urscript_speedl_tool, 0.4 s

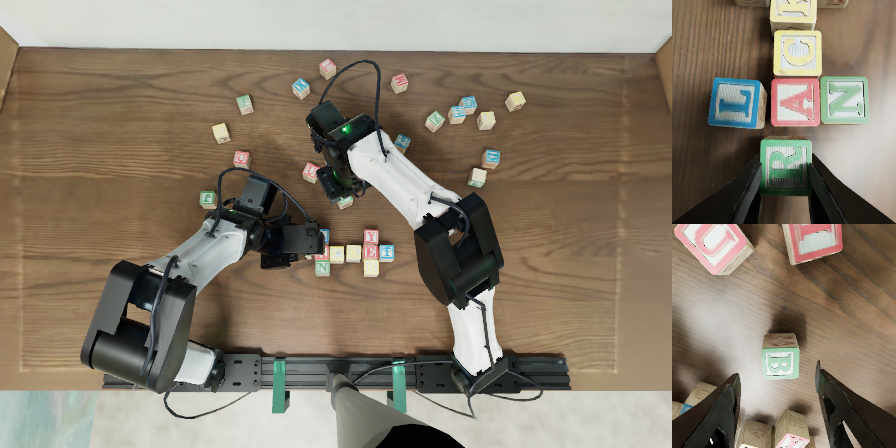R 27 843 339, -4 100 5, 90 1 44, 49. L -61 880 215, 52 85 2, 1 1 -100, 28. Camera 909, 1 95 30, 100 -1 0

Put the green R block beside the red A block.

speedl(in_tool([0.000, 0.001, 0.000, 0.00, 0.00, 0.00]), a=5) # right
rq_move(130) # right
speedl(in_tool([0.001, 0.000, -0.001, 0.00, 0.00, 0.00]), a=5) # left
rq_move(211) # left
